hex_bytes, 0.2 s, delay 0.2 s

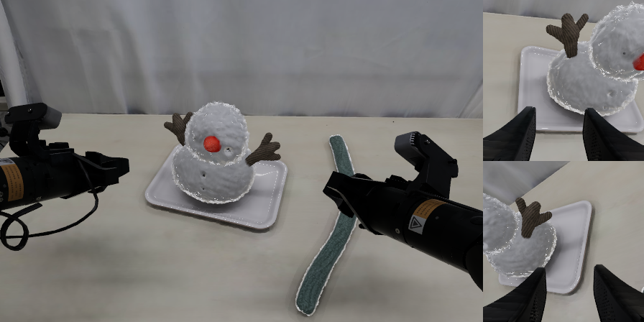R 159 344 326, -36 50 79, 81 58 0, 34. L -187 341 370, 47 48 74, 88 -30 -36, 35. Camera 498, 2 66 75, 100 -3 0

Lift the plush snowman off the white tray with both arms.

7EB78D90D8407E18B4A8084F7F58F77617C17C3A89
